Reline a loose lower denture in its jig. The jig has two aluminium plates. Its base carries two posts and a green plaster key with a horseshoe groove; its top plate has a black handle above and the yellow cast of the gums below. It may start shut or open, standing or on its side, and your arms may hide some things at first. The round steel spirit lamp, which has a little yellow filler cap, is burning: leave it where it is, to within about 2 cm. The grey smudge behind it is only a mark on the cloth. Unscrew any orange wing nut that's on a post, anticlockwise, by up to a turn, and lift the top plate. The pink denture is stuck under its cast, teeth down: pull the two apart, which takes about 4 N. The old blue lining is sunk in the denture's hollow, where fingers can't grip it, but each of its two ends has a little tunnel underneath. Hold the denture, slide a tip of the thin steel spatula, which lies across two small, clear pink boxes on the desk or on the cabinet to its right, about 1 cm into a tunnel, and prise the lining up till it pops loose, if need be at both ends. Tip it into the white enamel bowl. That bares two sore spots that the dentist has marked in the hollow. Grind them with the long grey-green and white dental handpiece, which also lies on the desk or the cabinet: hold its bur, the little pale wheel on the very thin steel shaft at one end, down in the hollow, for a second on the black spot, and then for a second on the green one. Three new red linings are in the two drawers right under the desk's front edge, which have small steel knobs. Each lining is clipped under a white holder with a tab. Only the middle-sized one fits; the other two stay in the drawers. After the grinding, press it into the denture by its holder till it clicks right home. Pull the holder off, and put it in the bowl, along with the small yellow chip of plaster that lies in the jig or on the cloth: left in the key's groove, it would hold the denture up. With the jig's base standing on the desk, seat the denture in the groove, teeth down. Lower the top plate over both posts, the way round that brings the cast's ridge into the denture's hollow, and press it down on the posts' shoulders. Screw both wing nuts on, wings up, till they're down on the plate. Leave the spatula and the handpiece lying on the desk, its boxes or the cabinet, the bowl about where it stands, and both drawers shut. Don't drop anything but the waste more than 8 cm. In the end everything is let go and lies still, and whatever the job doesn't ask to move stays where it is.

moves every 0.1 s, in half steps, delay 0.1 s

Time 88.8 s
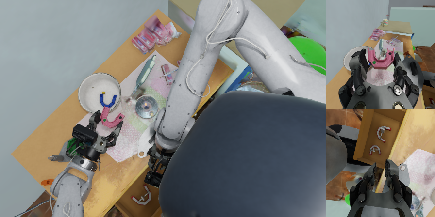C579 R489735241487584448407508536023e531632329 L454709286542507590591497458070e442662162

R511554456
R510546463e484554477
R507538471501498499500e492548482
R504522481
R501516484
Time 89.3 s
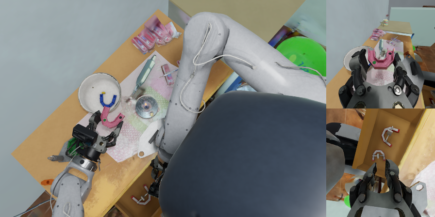C579 R492746233489585449406509534023e526643322 L454709286542507590591497458070e442662162

R501516484
R502518483
R504516487
R501514490
R503512491
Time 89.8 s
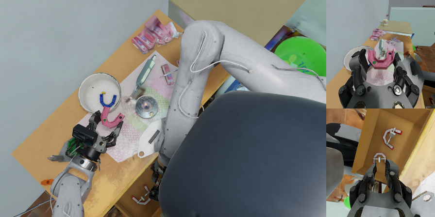C579 R492750229489585449406509534023e524647320 L454709286542507590591497458070e442662162

R503512491
R503512491
R501508493
R501504496
hold
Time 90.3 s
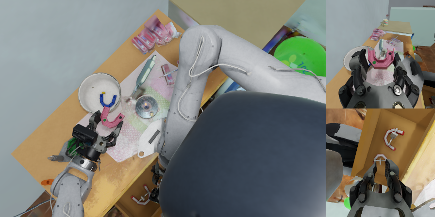C579 R492752228489585449406509534023e524650318 L454709286542507590591497458070e442662162

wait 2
R501530496501500499500
R503558494
R507556495
R508538497
R503518497500498500477
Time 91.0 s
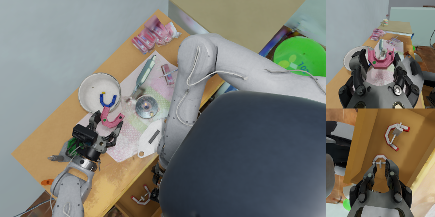C579 R492762227489585449406509534023e523655315 L454709286542507590591497458070e442662162

R501506499500498500477
R501500499500500500489
hold
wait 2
R501468501
R500434503
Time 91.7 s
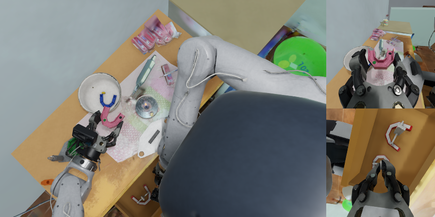C579 R494761227490586449406509534004e524653316 L454709286542507590591497458070e442662162

R487404517e520450546
R480392533499504501497e533442558
R476386541497506503497
R478386542
R479386543
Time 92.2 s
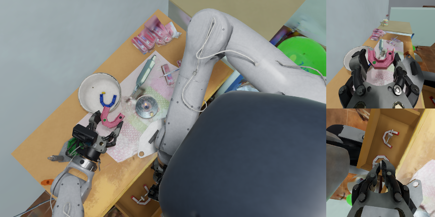C579 R492738232490585449407510535004e529642325 L454709286542507590591497458070e442662162

R478386542500504503497e551442545
R478386542500504503497e557452542
R479386540499504504497
R476386541499506504497
R478386542500504503497
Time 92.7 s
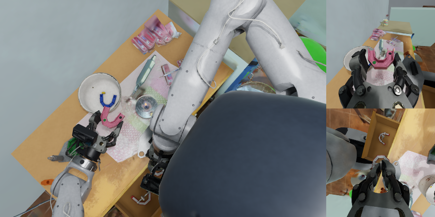C579 R489711242489585449408510537004e540628335 L454709286542507590591497458070e442662162

R471398544502504504497
R464408548500504506497e545478517
R459430550499504504497e536494514
R452444548497506503497
R455464546
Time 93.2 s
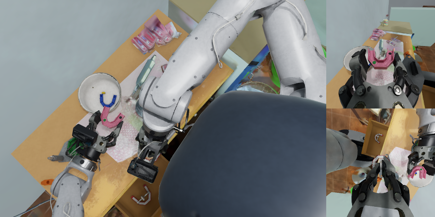C579 R481689254488585449408510539004e550619339 L454709286542507590591497458070e442662162

R455474543
R456486541500504503497
R453492541
R452498543
R449506543500504500497e486524498
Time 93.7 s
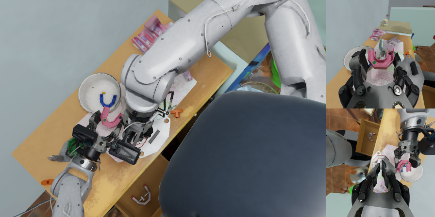C579 R472686263486585449409509540004e550619339 L454709286542507590591497458070e442662162

R446512543e481528496
R446512540
R446512543
R448510542499504501497
R466508525
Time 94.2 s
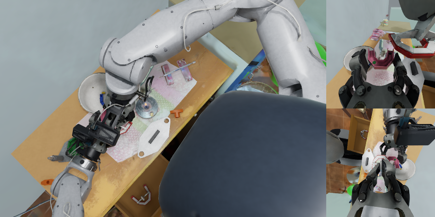C579 R459689275485585449410509542004e546623337 L454709286542507590591497458070e442662162

R474510519
R472512521
R471512522
R482518513e488522495
R492520506e493524499
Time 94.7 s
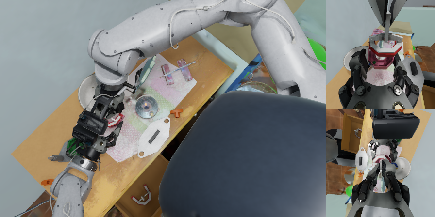C579 R452692280484585449410508543004e542625336 L454709286542507590591497458069e442662162

R497518500
R496512499
R496512499
R497512500
R497512500
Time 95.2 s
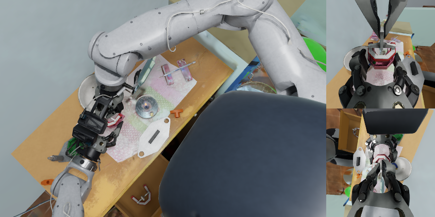C579 R451696281484585449410509543004e541629336 L454709286542507590591497458069e442662162

R497512500
R499508501
hold
hold
hold
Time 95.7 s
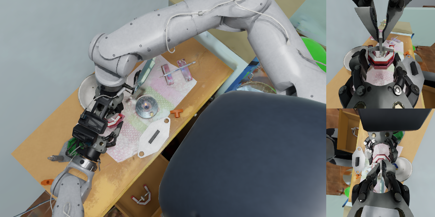C579 R451698281484585449410509543004e541630335 L454709286542507590591497458069e442662162

R499504501
R499510501503500497497
R500514500
R500514497
R500512500
R500510500
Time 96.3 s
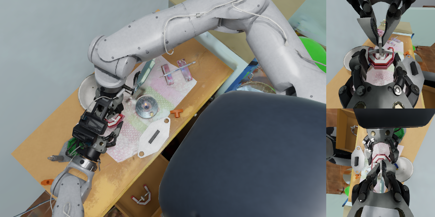C579 R451700281485585450410509543004e540631335 L454709286542507590591497458069e442662162

R499510499
R500510500
R500512500
R500508500
R500504500
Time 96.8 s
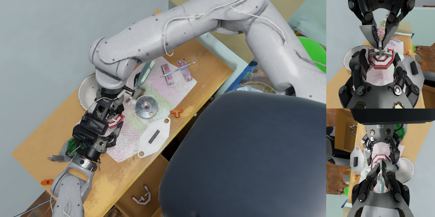C579 R451702281485585450410509543004e540632335 L454709286542507590591497458069e442662162

hold
hold
R499492501
R499484501
R493458510500502500497
R489434517500504503497
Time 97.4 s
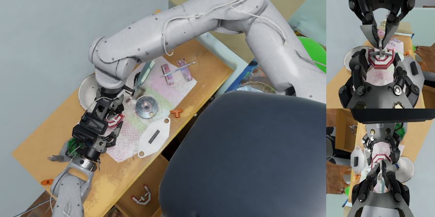C579 R451701282486585450410510543004e540631335 L454709286542507590591497458069e442662162

R488442516
R479466535501508501497 L501518479496506502490
R468480555500514500497 L500532459493512505490
R472484548501512501497 L496530463496510504490
R476492543500510500497 L494528462496510504490
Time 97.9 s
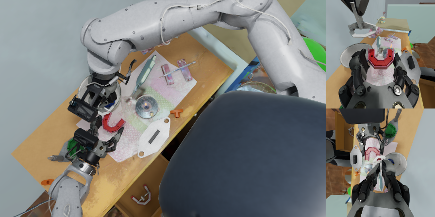C579 R446692290481586452414509550004e540627335 L454712281547510588588498453069e442661161

R471494549500510500497e491514495 L498536452493514505490
R467510556501514501497e490522496 L495544444492516506490
R468522549499516501497 L495544444493516507490
R477534536497516500497 L495542444495514506490
R481540529500514500497 L495542441493514505490
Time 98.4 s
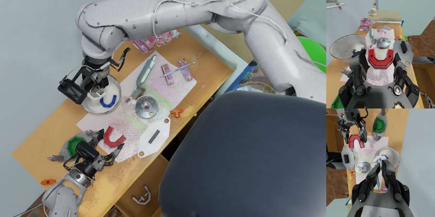C579 R439695303476586455420509559004e538630334 L454721269558516580581499441069e442660160

R489548520500512500497 L495544441492516506490
R491552516500512500497 L496544442492516506490
R493562513500514500497 L497542445493516505490
R495568512499514499497 L498544443493516505490
R499566507499512499497 L498540449493514505490
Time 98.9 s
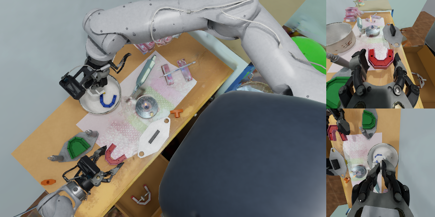C579 R436709308469586458429508570004e538638333 L454733253569523568570499429070e442660161

R497558506500510500497e503542497 L498534458493512505490
R499546501500508500497e504538496 L499526466496510504490e492492514
R499524499497506500497 L498514482e492490512
R499516499 L497506492
R496516502499504501497
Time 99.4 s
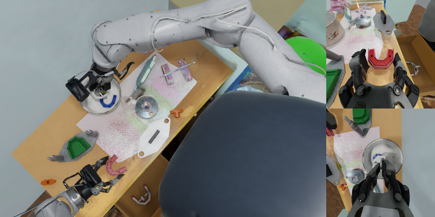C579 R436719310467586460433508574004e538644332 L454738246573527563565499424070e441660164

R496520502
R499518501500504500497
R499514501
R500512500499502501497
R499512501
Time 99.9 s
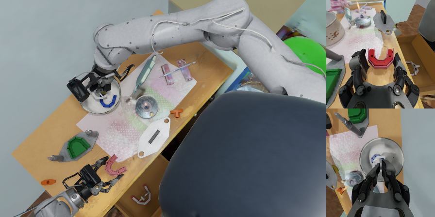C579 R435724310466586461435508576004e537646331 L454738246573527563565499424070e441659164

R500514503500504500497 Le493490507
R499510504 Le492488509
R500504500
hold
hold
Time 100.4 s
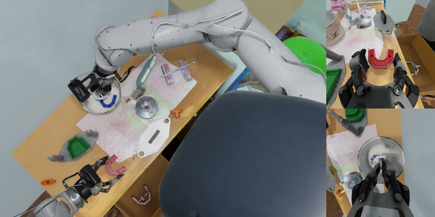C579 R435726311465585462437508577004e537648331 L454738246573527562565499424070e440658165

hold
hold
hold
hold
hold
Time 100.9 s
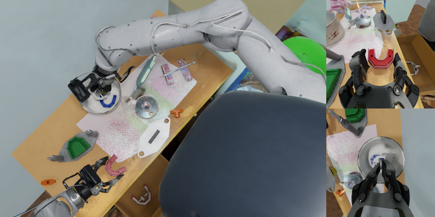C579 R435726311465585462437508577004e537648331 L454738246573527562565499424070e440658165

R500500500500500500521 L501512501
R500500500500500500521 L503524500
R500500500500500500515 L504526496
L504524496
R522500482499496501500 L501514499499500499521
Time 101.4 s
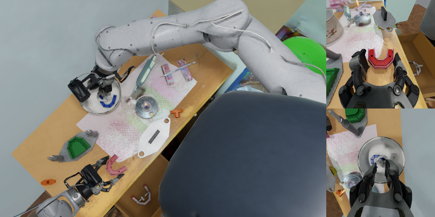C579 R435726310465585462437508577023e538648332 L454741246573527563565499424070e441660167

R545498463497494503500 L503506497499500499521
R558500455494492503500 L501504496500500500518
R559502457494492503500 L503504497
R558502458497494503500 L503504497488500513500
R559500457497492503500 L500504497477500525500
